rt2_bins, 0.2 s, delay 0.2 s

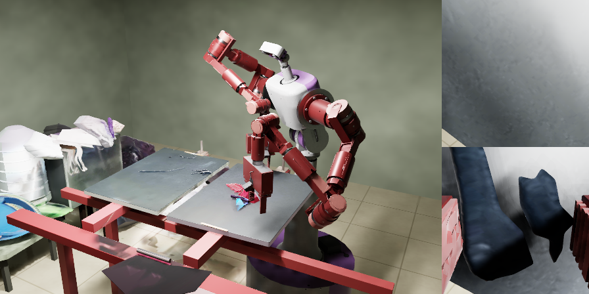R 157 5 37, 0 1 -100, 98 -21 0, 41. L 372 407 78, -2 -1 -100, 0 -100 1, 92. Camera 973 1679 810, -32 -88 -34, -94 34 0

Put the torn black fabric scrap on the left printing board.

0 128 127 122 128 128 128 255 128 128 128 128 128 128 0
